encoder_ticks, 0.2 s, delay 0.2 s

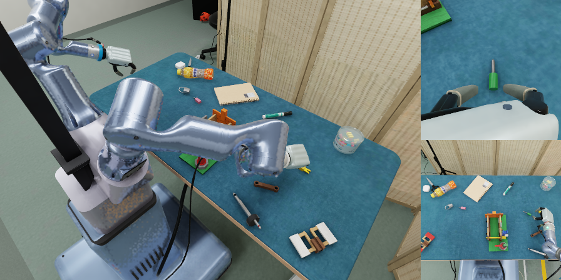R joints 40 -85 15 -77 -21 55 -6, 490 -325 65, 33 56 -76, 87 -50 1, 34, tips -6 68 134, -4 125 141, -12 86 85, -30 85 81, -49 91 78. L joints -40 -62 44 -68 79 84 -4, 341 481 142, 11 13 -98, 89 -46 4, 33, tips -8 67 135, -6 123 142, 5 86 86, 23 87 81, 41 93 79. Camera -130 -521 780, 49 47 -73, 68 -73 0
2505,1085,2216,1170,1812,2678,1984,34,-6,68,134,-4,125,141,-12,86,85,-30,85,81,-49,91,78,1588,1341,2545,1276,2942,3006,2007,33,-8,67,135,-6,123,142,5,86,86,23,87,81,41,93,79

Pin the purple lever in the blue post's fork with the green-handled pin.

2513,1064,2220,1207,1825,2664,1984,33,-6,68,134,-4,125,141,-12,86,85,-30,85,81,-49,91,78,1588,1341,2545,1276,2942,3006,2007,32,-8,67,135,-6,123,142,5,86,86,23,87,81,41,93,79
